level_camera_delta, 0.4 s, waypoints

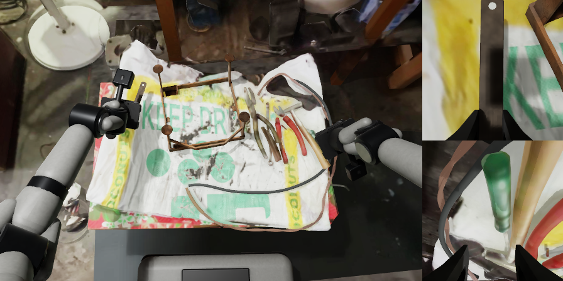R 313 759 310, -1 89 45, -87 21 -44, 34. L -221 758 388, 12 84 52, 97 1 -23, 17. Camera 833, 0 93 37, 100 0 0

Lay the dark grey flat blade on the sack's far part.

R500500500500500500501 L509540521501488498483
